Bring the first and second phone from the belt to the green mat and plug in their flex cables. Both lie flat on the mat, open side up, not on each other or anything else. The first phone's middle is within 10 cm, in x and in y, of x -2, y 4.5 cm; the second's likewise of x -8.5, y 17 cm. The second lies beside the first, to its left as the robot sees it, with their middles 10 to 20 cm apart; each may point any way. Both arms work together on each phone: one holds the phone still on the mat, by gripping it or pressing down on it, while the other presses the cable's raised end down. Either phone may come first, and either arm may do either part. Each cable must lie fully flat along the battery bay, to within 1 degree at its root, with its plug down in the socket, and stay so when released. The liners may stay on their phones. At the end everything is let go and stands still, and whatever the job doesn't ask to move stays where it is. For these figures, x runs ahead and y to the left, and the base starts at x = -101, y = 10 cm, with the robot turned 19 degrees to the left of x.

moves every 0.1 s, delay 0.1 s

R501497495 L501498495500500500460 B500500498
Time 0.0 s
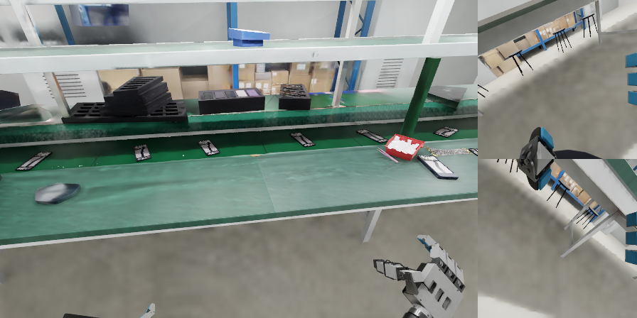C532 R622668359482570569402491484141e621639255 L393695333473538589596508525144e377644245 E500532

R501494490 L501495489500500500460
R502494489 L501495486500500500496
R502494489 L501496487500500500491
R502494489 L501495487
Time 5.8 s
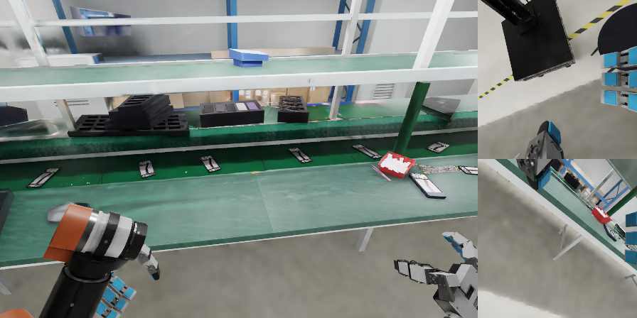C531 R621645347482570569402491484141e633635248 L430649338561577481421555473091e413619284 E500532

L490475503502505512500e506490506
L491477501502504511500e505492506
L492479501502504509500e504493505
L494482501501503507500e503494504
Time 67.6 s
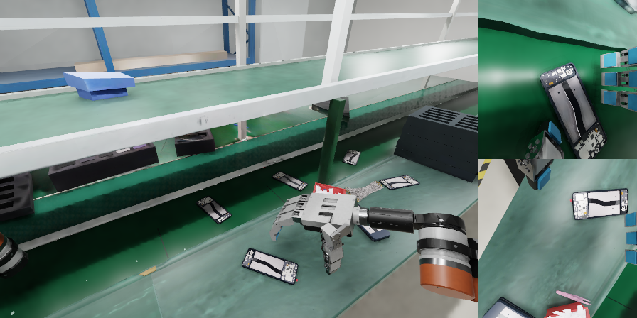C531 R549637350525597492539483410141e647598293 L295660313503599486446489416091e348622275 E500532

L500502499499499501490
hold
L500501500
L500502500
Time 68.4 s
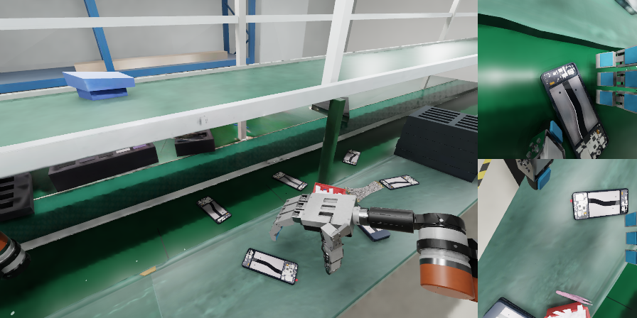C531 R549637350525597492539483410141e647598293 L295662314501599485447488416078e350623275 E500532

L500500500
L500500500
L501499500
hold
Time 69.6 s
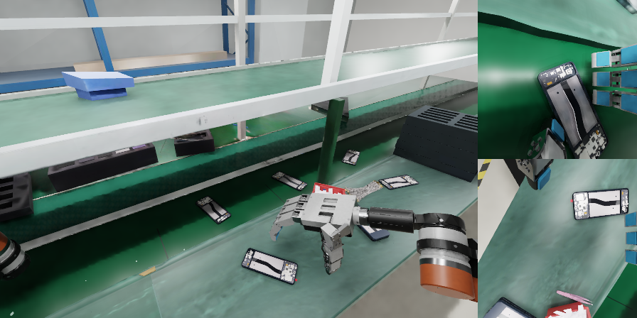C531 R549637350525597492539483410141e647598293 L295662313502599485447488416067e350624275 E500532

hold
L500501500
L500502500
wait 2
L500500500
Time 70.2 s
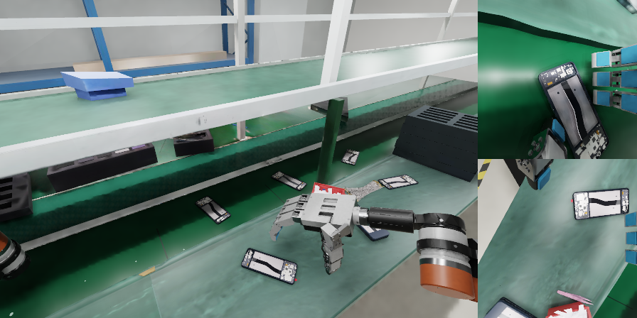C531 R549637350525597492539483410141e647598293 L295662313502599485447488416067e351624275 E500532

hold
hold
L500501499
L500502499
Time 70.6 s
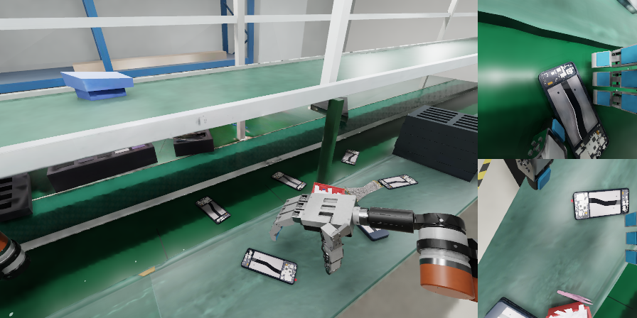C531 R549637350525597492539483410141e647598293 L295662313502599485447488416067e351624275 E500532

hold
hold
hold
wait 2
L501501500500500500489
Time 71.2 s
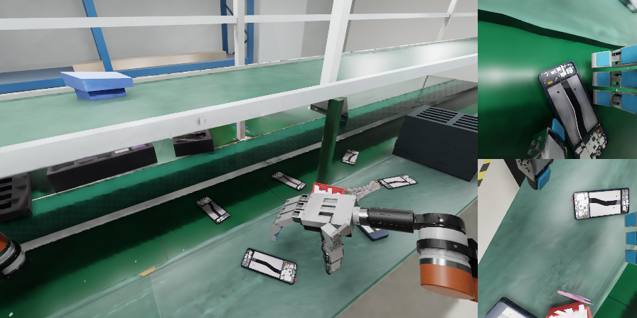C531 R549637350525597492539483410141e647598293 L295662313501599485447488416067e351624275 E500532

L501501500500500500489
L500500500
hold
L500500500 B500500500
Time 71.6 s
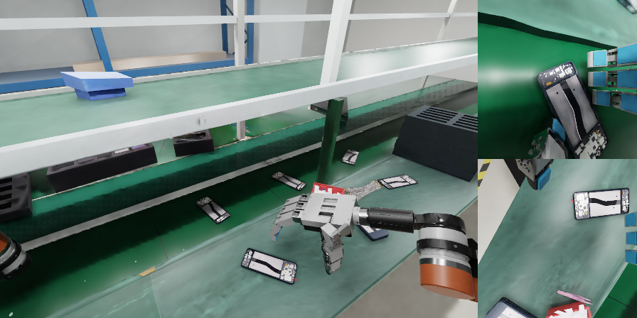C531 R549637350525597492539483410141e647598293 L296662313502599485447488416058e351624275 E500532

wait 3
L500501500500500500490
L500501500500500500490
hold
hold
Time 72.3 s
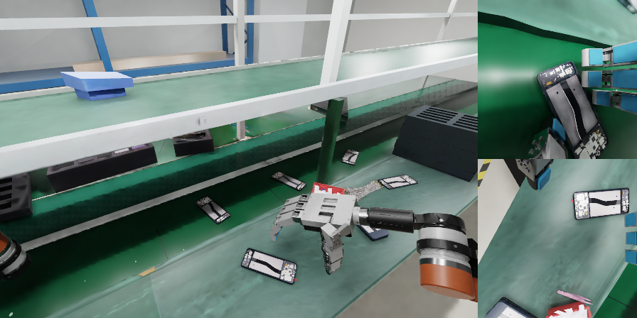C531 R549637350525597492539483410141e647598293 L296662313502599485447488416047e351624275 E500532

hold
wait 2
L503492501e500499501
L511473503e500498503
L517460503e500497505
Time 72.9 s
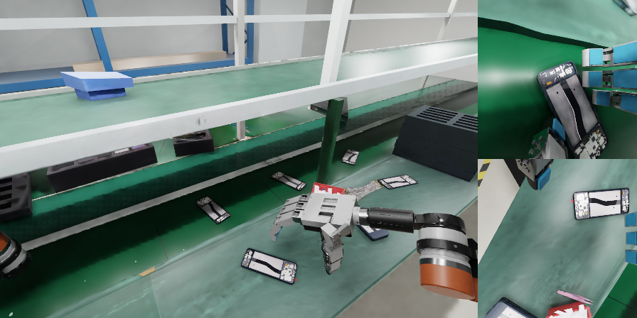C531 R549637350525597492539483410141e647598293 L298657313502599484447488416047e351624275 E500532

L515469501e500497504
L506488501e500499502
L500498501
hold
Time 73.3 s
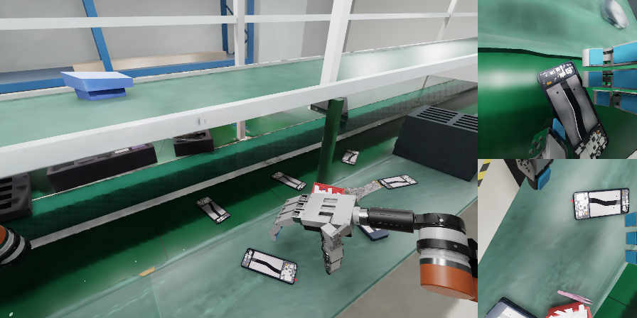C531 R549637350525597492539483410141e647598293 L302649313502599485447488416047e352623276 E500532

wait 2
L509502513499506499500e506502503
L534506546497522498500e522506508
L570507583496541497500e538508513
L606499604498552497500e548507516
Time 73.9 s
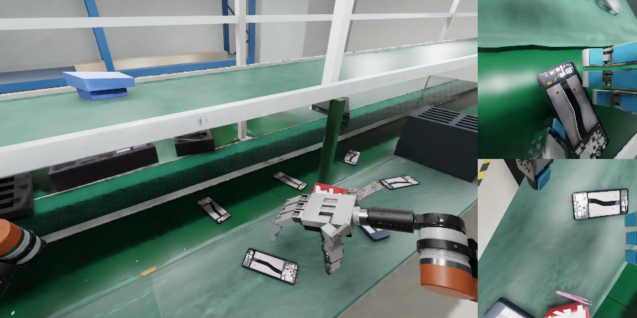C531 R549637350525597492539483410141e647598293 L317651333498598481421487440047e360625279 E500532

L629486603502554498500e551503516
L625476581505547500500e543499513
L586479546505529500500e527498508
L535490516502511500500e511499503
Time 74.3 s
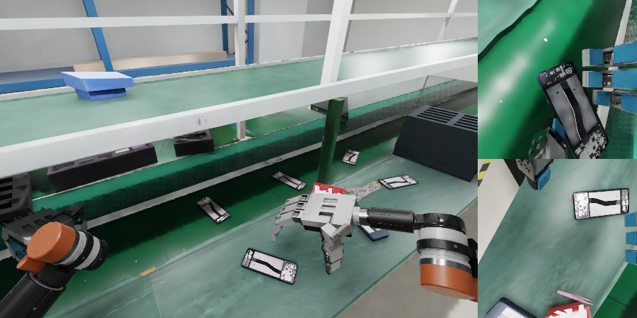C531 R549637350525597492539483410141e647598293 L367643368488599490401489501047e376626284 E500532

L506498502
hold
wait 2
L505499503501502500500e500500500
L521498510501508500500e501498501
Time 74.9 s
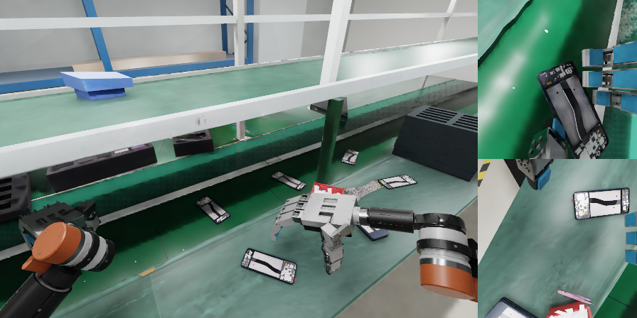C531 R549637350525597492539483410141e647598293 L369643368488599491401488504047e378625285 E500532

L542497517502516500500e502497503
L562496520504522501500e503496504
L579495518504527501500e505494506
L594496512503532500500e504493507
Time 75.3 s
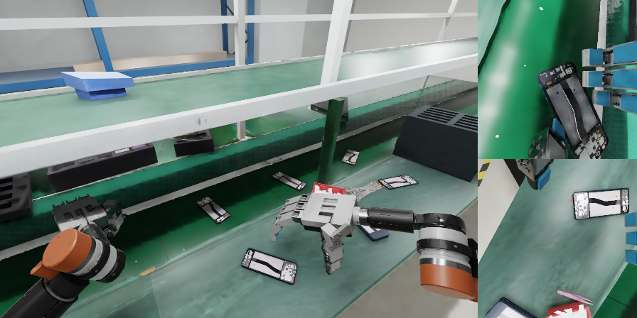C531 R549637350525597492539483410141e647598293 L395641376486599500407487535046e380624287 E500532

L604499501503535500500e504492508
L608502487502537501500e504491509
L607506472501538502500e504490509
L601511459500537501500e504490510
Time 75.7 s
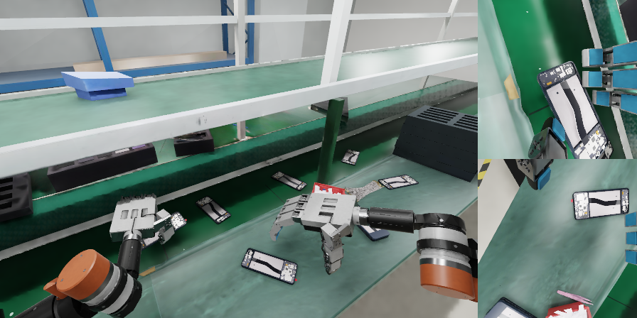C531 R549637350525597492539483410141e647598293 L443643370489599511441485579046e382620290 E500532

L587516449499534502500e503490510
L572519444498532503500e503490509
L556521444497528503500e502490509
L539519451497521503500e503492507
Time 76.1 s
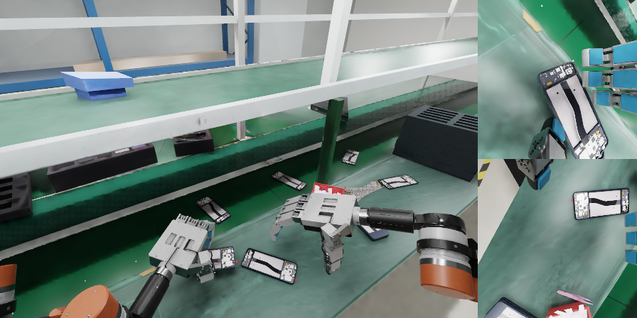C531 R549637350525597492539483410141e647598293 L475651346492599512486487598046e383616294 E500532

L525515463498515503500e502494505
L513509479499509502500e500496503
L504503493500504501500e499498502
hold
